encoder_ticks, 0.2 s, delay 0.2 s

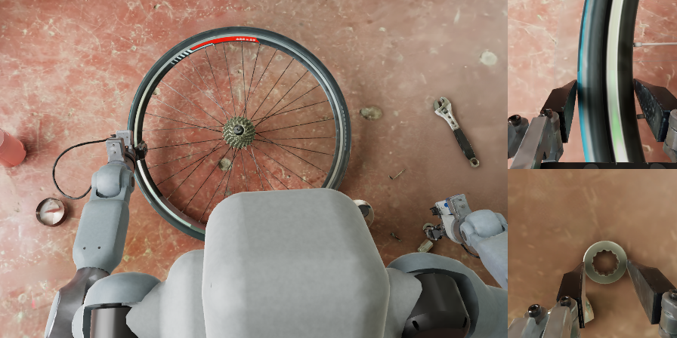R joints -88 27 8 78 47 -27 -13, 208 -515 18, 17 5 -98, 26 -97 0, 37. L joints 63 -60 -18 -74 -33 29 -4, 522 368 75, 64 2 -76, 1 -100 -1, 48. Camera -3 32 1432, 29 -2 -96, -6 -100 0
1049,2353,2144,2934,2585,1741,1906,37,2767,1361,1838,1202,1672,2378,2003,48

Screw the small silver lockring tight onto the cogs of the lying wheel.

1032,2309,2185,3021,2636,1675,1938,25,2767,1361,1838,1202,1672,2378,2003,31
